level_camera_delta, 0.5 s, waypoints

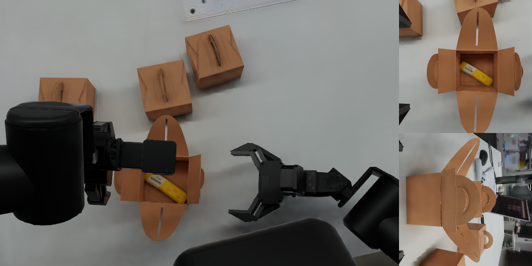R 49 977 75, -95 31 5, 5 0 100, 107. L -159 835 93, 0 100 1, -5 1 -100, 90. Camera 1050, 0 98 17, 100 0 0

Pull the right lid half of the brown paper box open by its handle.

R509485500500501500500 L463498498500499500501
